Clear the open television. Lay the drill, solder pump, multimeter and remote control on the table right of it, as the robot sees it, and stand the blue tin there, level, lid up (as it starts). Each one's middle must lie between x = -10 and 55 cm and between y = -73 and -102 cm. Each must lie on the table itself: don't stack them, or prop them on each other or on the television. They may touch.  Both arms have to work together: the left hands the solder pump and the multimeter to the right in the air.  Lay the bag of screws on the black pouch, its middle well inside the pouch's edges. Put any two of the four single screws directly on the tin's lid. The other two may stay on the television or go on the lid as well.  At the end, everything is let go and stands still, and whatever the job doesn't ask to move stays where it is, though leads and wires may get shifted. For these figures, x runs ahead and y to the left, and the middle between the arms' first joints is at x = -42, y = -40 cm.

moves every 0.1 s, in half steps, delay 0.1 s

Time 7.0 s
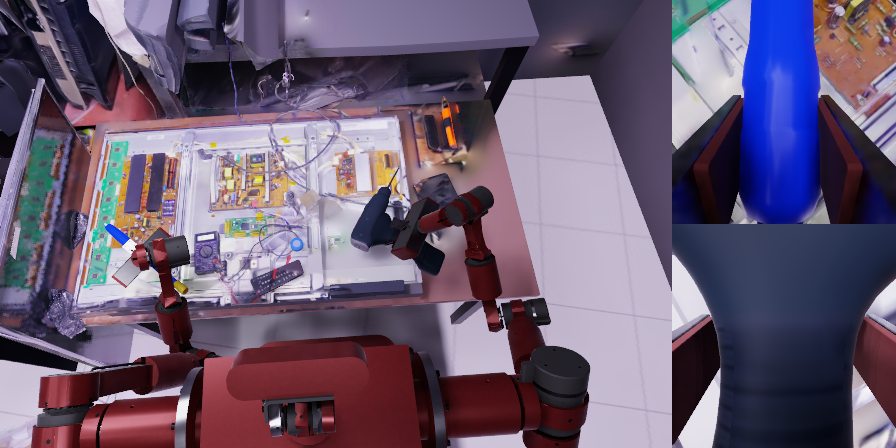C566 R539794369464591520549500587062e600777306 L367784353462586534565499576027e405783283

R603508484500562500490 L636498502500560500490
R601508484500562500490 L636498502500560498490
R601508484500564500490 L634496502502560498490
R601510484500564500490 L634496502502560500490
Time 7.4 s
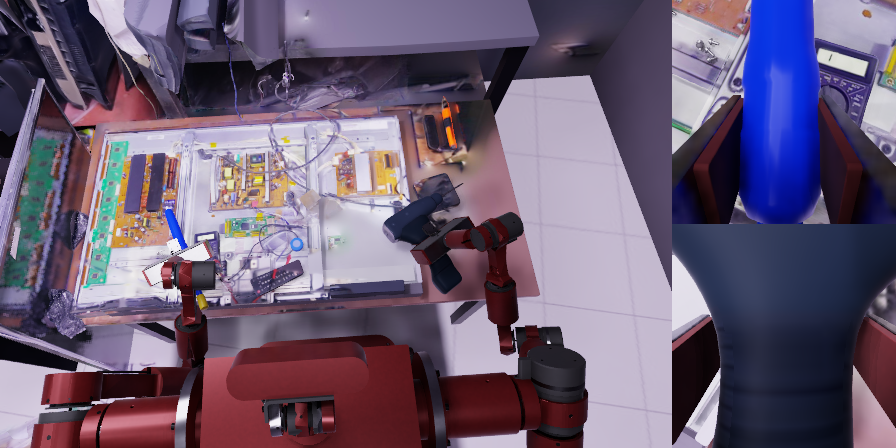C566 R560795366478591535584500554062e607782293 L395784354480586547591499540027e411785276

R601510484500564500490 L636498502502560500490
R587542485502554498490 L636496500500560500490
R571572488502544498490 L636496500500560500490
R541582490500524500490 L636496502502558498490
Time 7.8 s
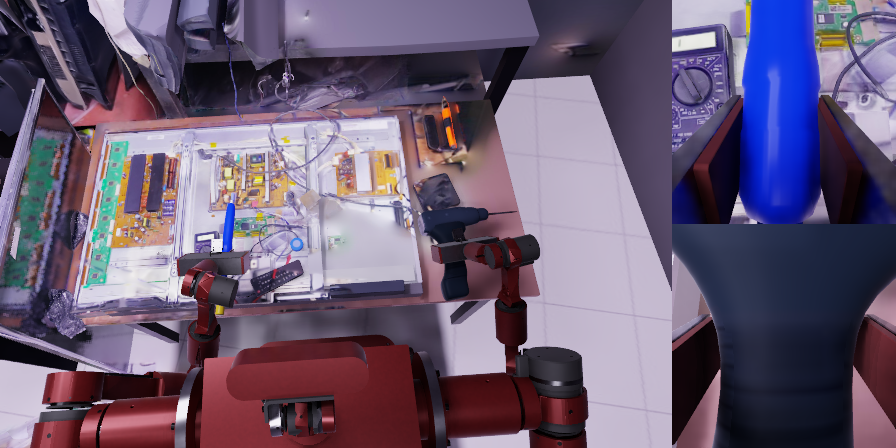C566 R580801363495591542599500513062e610785280 L424783354503586552600499496027e415785273

R514580495498506500490 L636494502502560498490
R502556498 L634494502502560500490
R500532498 L634494502502560500490
R498510502502500500517 L634494502500560500490
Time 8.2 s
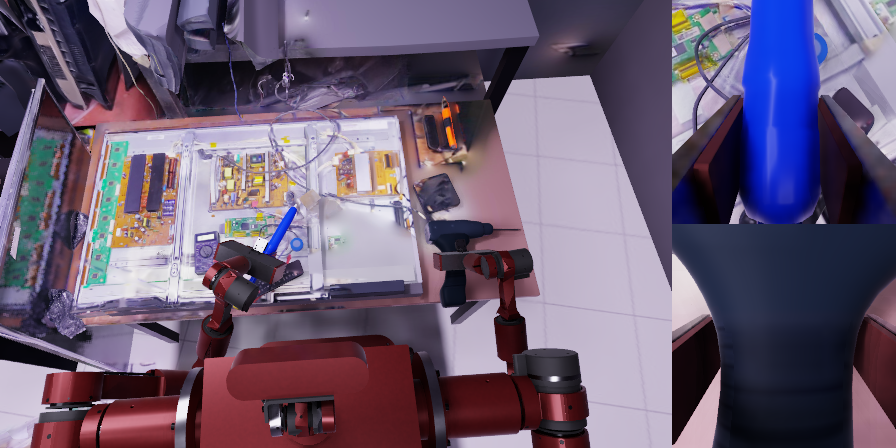C566 R583815362498591542600500506062e611787269 L453783354525585546588499453027e419783277

R498502500500500500517 L634494502500558500490
R500500500500500500510 L634492502502558498490e536468540
L634492502502560498490e537464544
L630492502502558498490
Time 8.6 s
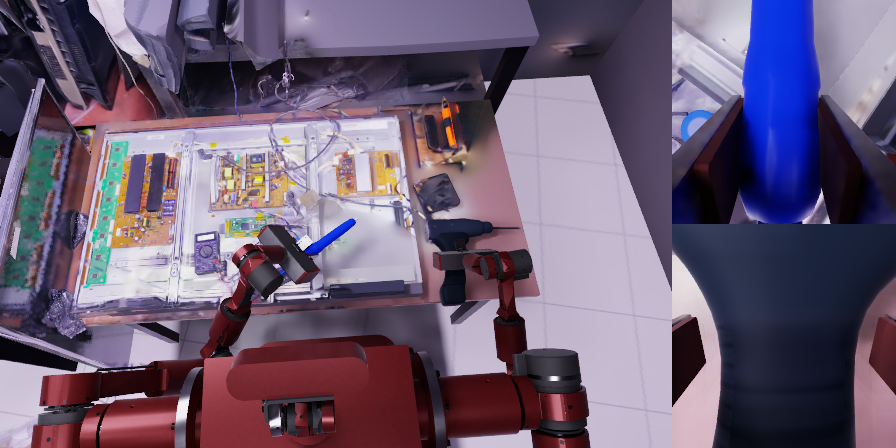C566 R583815363498590543600500506078e610787268 L482782354543585530559499419027e424777285

L626490503502554500490
L594492502500540500490
L564492502500528498490
L530496502500514500490
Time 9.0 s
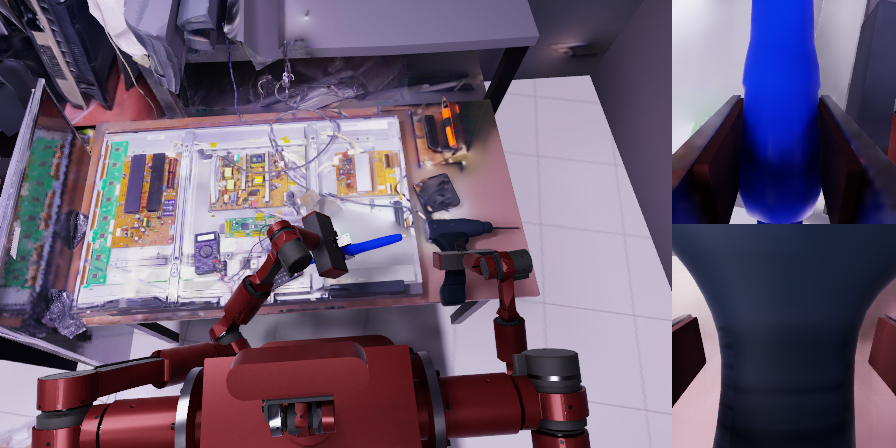C566 R583815363498590543600500506078e610787268 L505781354551585514527499404027e430769295

L508496500
hold
hold
hold
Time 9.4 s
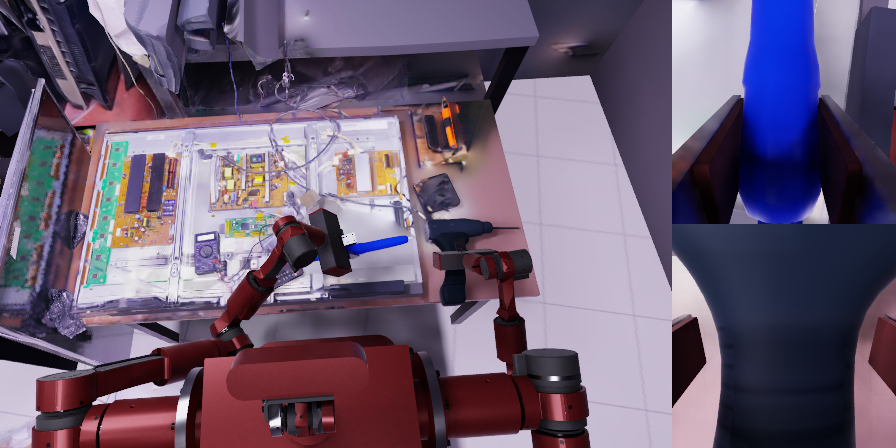C566 R583815363498590543600500506078e610787269 L507781354552585512523500403027e431767297

R500480500
R500458500
R498422502
R498394502
R482384503502482502478
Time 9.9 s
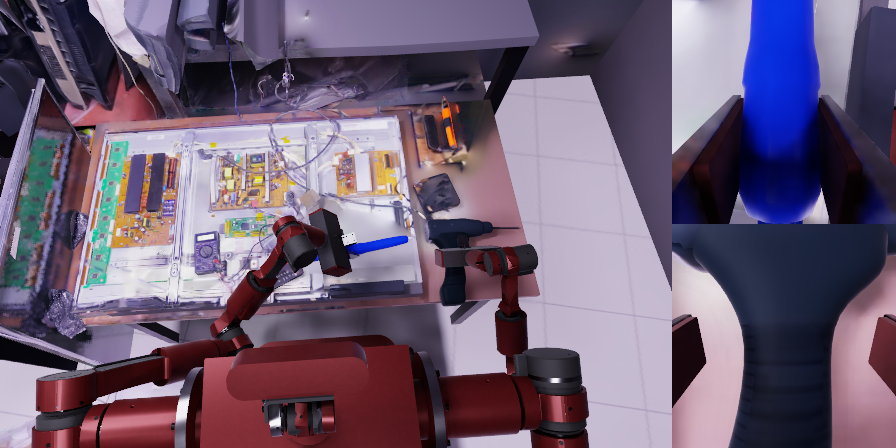C566 R583804362498591542600500506078e610786276 L507781354552585512523500403027e431767297

R466384502502466502478
R450416503504452502493
R440446502504442504500
R438464498502440504500
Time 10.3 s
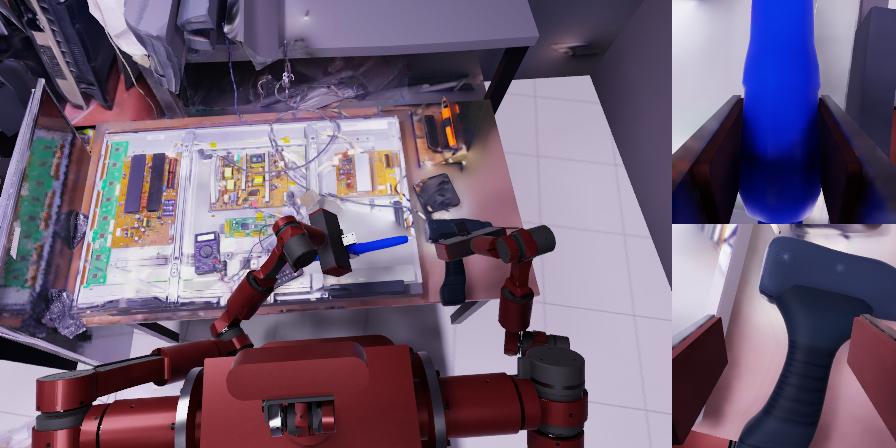C566 R574784362484590541594501534057e610781294 L507781354552585512523500403027e431767297

R438466500502440504500
R438468500502440504500
R438466500504440504500
R438466498504440504500
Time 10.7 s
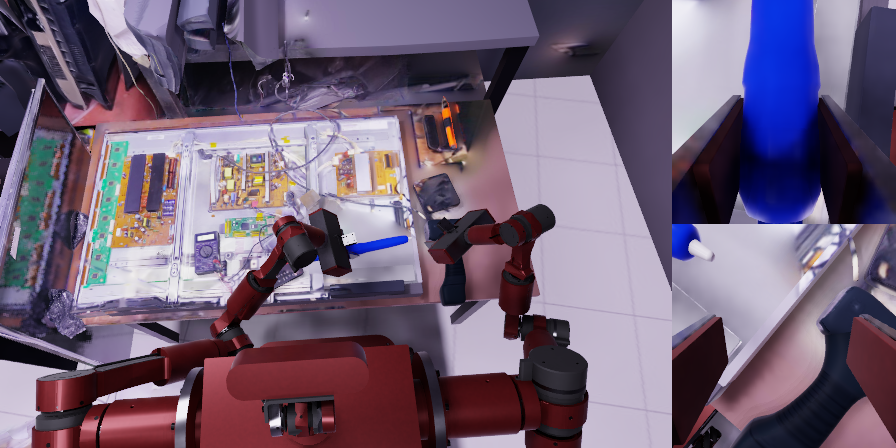C566 R561777362465589531569502572057e609776303 L507781354552585512523500403027e431767297

R438468498502440504500
R438468498502440502500
R436468498504440502500
R436466498502440504500
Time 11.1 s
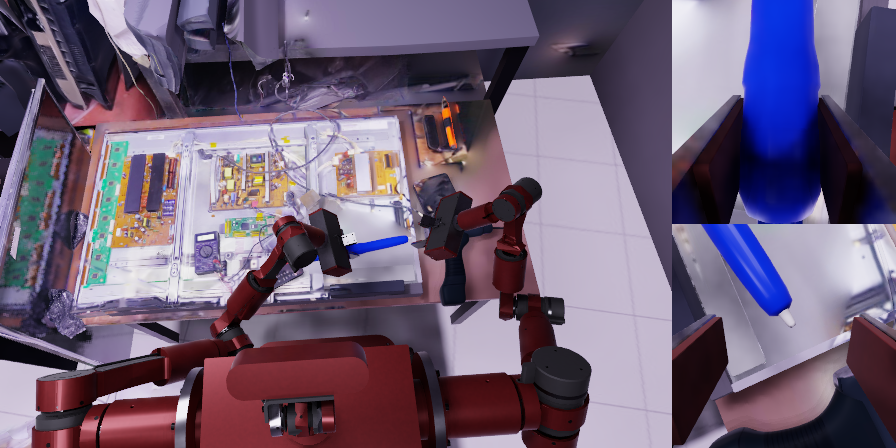C566 R548771361454588514530501595057e605770314 L507781354552585512523500403027e431767297

R438466498502440504500
R436476498502444504500
R434486496502446504500
R448510493502468502500
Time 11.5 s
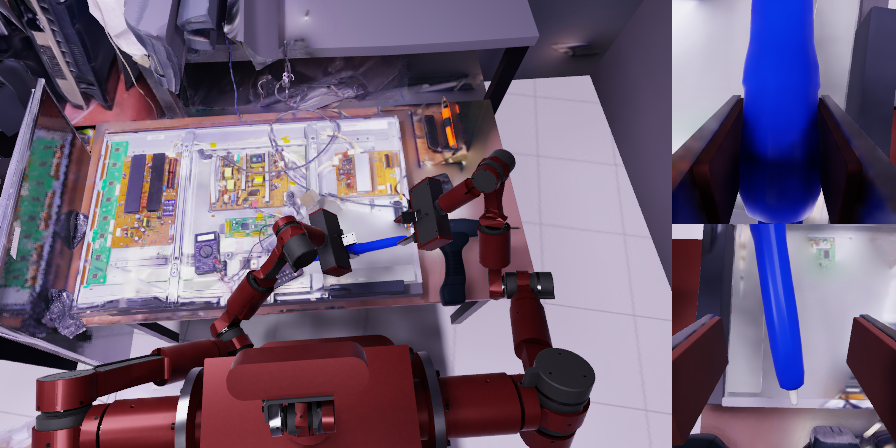C566 R535765361450586493487500599057e599764325 L507781354552585512523500403027e431767297

R464530494500490500500
R484524495
R496506500
hold
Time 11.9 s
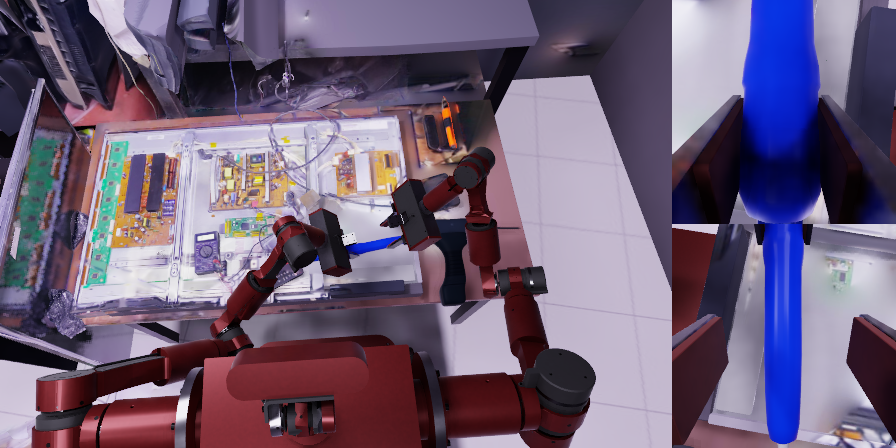C566 R529769360450586488477500597057e595763326 L507781354552585512523500403027e431767297

hold
R492516498
R482528493
R477540491
R475546490
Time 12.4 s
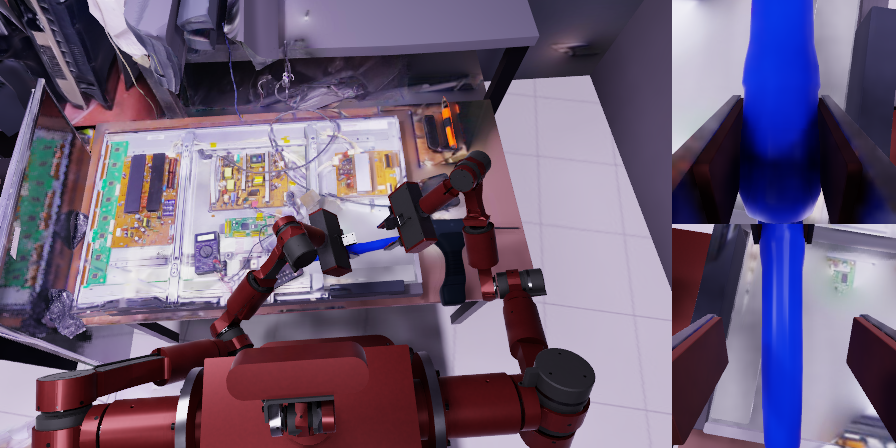C566 R527772359450586489478500597057e594765324 L507781354552585512523500403027e431767297

R480536493
R486524495
R492512498500500500460
R498504500500500500460
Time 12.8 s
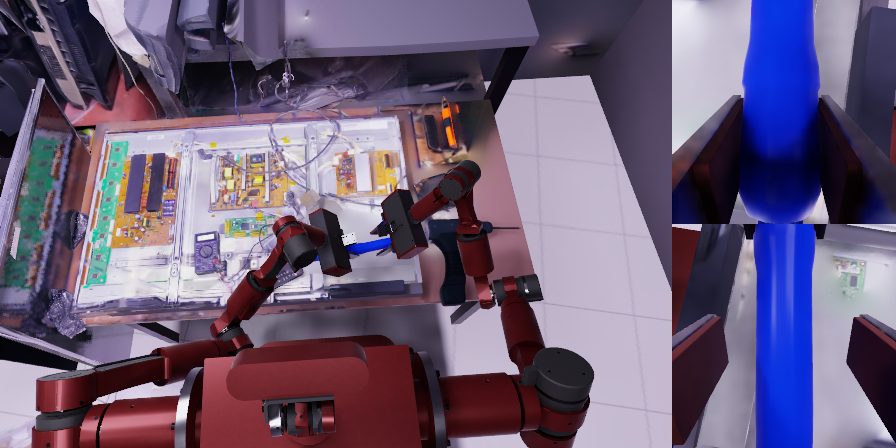C566 R523779358450586489477500597045e593768321 L507781354552585512523500403027e431767297

R500500500500500500466
R500500500500500500476
R500500500500500502476
R500500500500500500476
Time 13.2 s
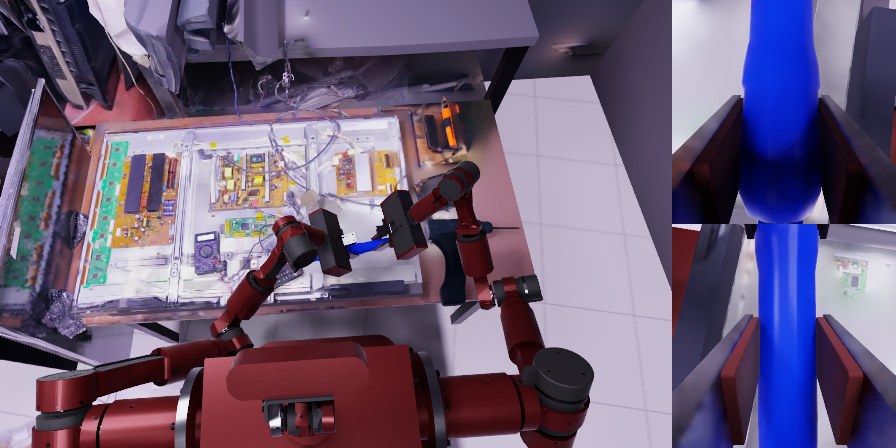C566 R523779358450586489477500597024e593769320 L507781354552585512524500403027e431767297

hold
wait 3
L500500500500500500533
L500500500500500500533
L500500500500500500522
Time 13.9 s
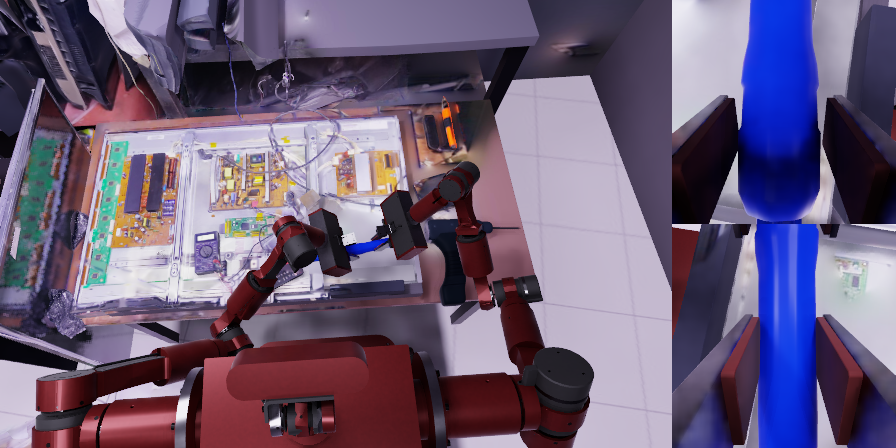C566 R523779358450586489478500597024e593769320 L507781354551585512524499403049e431767297

hold
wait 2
L490484497
L480466495
L452452497
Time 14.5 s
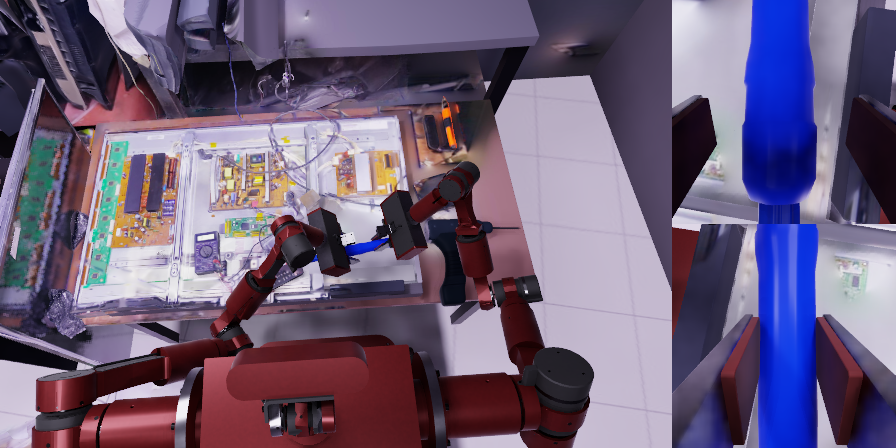C566 R523779358450586489478500597024e593769320 L506779354552585512523500403060e431767298

L430446498
R519502513500510500490 L403476508
R539506524500518500490 L387506517
R571512546500534500490 L377522519500498500500
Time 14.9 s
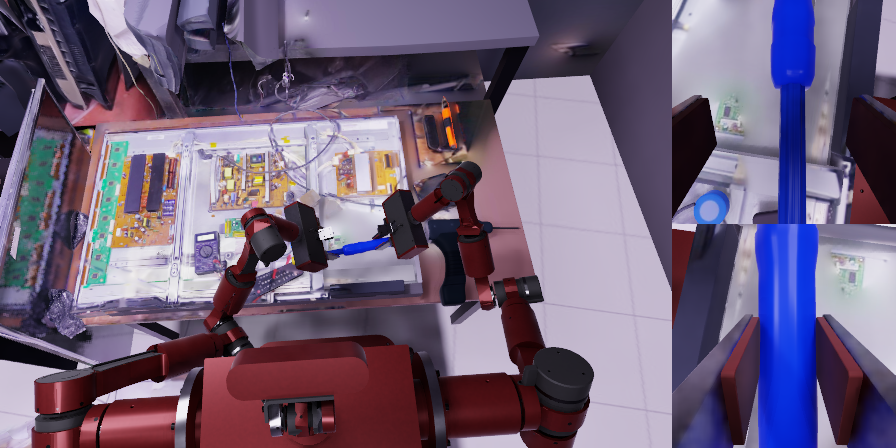C566 R525780360450586490481500598024e595769319 L490771355552584512523500403060e425767301

R596516564500548500490 L377524519500496500500
R612520571500552500490 L375526519500486500528
R614520571500554500490 L375528517500478500528
R616520573500554500490 L379530513500462500506
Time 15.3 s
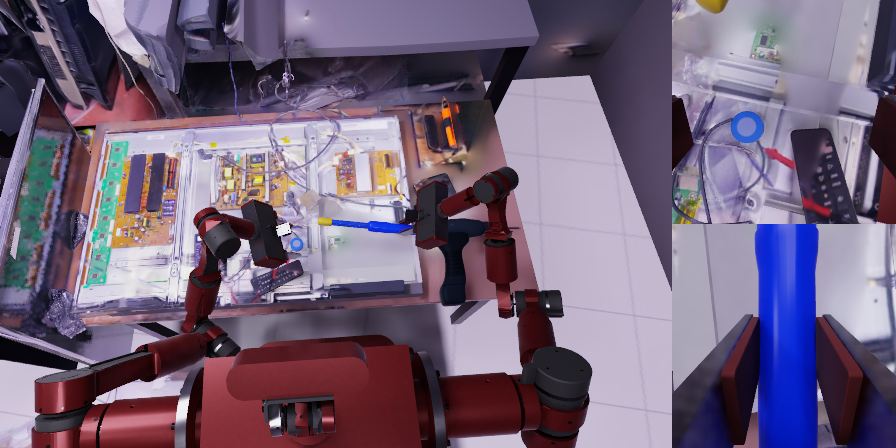C566 R544783373449586508515500599024e607770314 L464775359552584517530501405084e411773299

R616518573500554500490 L383528511500448500500
R616518573500554500490 L397526506500442500500
R616518571500554500490 L408524505500440500500
R616520571500554500490 L414524503500440500500
